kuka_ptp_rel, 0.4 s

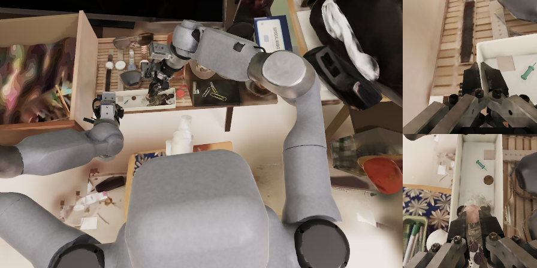R joints -147 -83 89 52 64 -14 -53, 584 123 72, -6 50 -86, 99 13 1, 15. L joints 150 42 -80 -105 -100 -6 -53, 598 269 34, 80 11 -60, -3 -97 -22, 5. Camera -47 -5 1139, 40 -3 -92, -10 -99 -1

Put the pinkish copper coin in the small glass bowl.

R: PTP_REL {A1 0.54, A2 8.23, A3 1.17, A4 5.83, A5 -2.29, A6 -0.90, A7 0.91}
R: GRIP(9.2)
L: GRIP(0.6)
